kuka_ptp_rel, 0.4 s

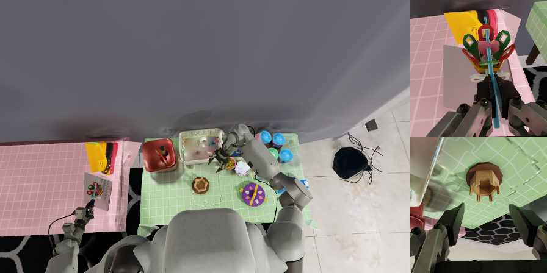R joints -28 65 -17 73 160 -8 87, 389 -43 170, -34 42 -84, -79 -62 1, 60. L joints 100 -36 -25 -57 -60 -26 29, 252 620 105, 79 -5 -61, -6 -100 0, 4. Camera 69 -4 1486, 36 0 -93, -4 -100 -1

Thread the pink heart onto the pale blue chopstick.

R: GRIP(59.7)
L: PTP_REL {A1 -2.43, A2 -1.77, A3 -1.01, A4 3.20, A5 1.77, A6 0.74, A7 1.56}
L: GRIP(0.0)
